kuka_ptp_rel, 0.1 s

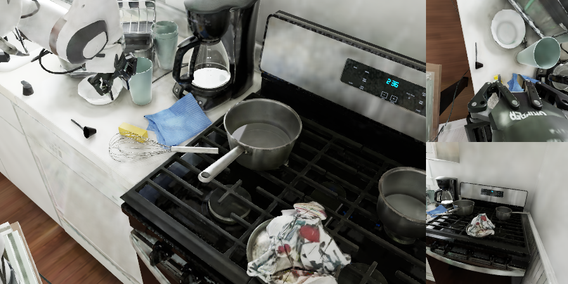R joints 22 -3 13 -134 13 143 105, 447 332 130, 11 24 -96, 97 17 15, 50. Camera 152 -604 839, 39 61 -69, 84 -54 0

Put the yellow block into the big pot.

PTP_REL {A1 0.80, A2 1.44, A3 1.13, A4 1.66, A5 -6.31, A6 -3.92, A7 2.96}
GRIP(49.7)
